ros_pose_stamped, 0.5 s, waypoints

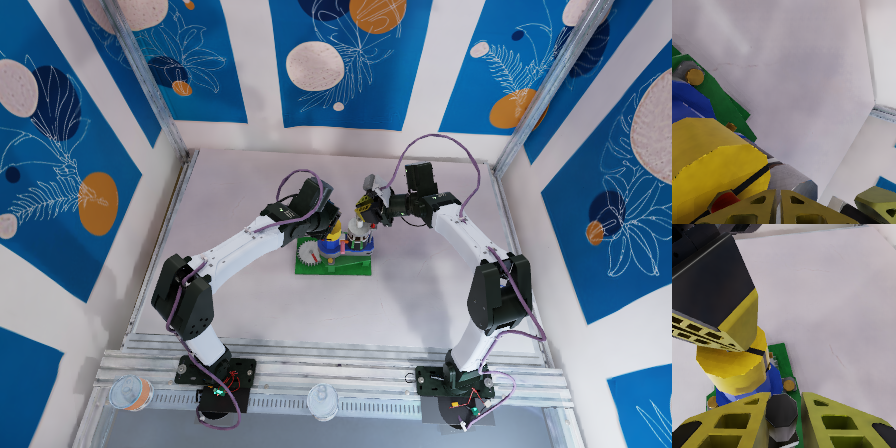R 386 -48 225, 16 88 -45, 98 -19 -2, 12. L 366 22 205, 55 -43 -72, 57 -44 69, 0. Camera -165 18 991, 55 0 -84, 4 -100 3
right_pose: {position: {x: 0.3858, y: -0.0476, z: 0.2246}, orientation: {x: -0.660, y: -0.536, z: -0.401, w: 0.341}}
right_gripper: {position: 0.0125}
left_pose: {position: {x: 0.3661, y: 0.0224, z: 0.2052}, orientation: {x: 0.832, y: 0.409, z: 0.163, w: 0.337}}
left_gripper: {position: 0.0000}

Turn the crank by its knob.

right_pose: {position: {x: 0.3718, y: -0.0779, z: 0.1983}, orientation: {x: -0.684, y: -0.531, z: -0.359, w: 0.349}}
right_gripper: {position: 0.0054}
left_pose: {position: {x: 0.3600, y: 0.0292, z: 0.1877}, orientation: {x: 0.842, y: 0.414, z: 0.149, w: 0.311}}
